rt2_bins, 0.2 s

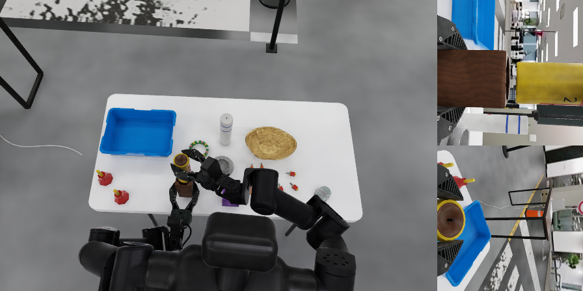R 382 200 322, 46 82 -35, 87 -49 0, 57. L 377 195 93, 100 2 1, 2 -100 1, 65. Camera -26 35 1298, 44 3 -90, 9 -100 1

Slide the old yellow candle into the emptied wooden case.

0 126 130 125 129 129 129 153 128 128 128 128 128 128 134
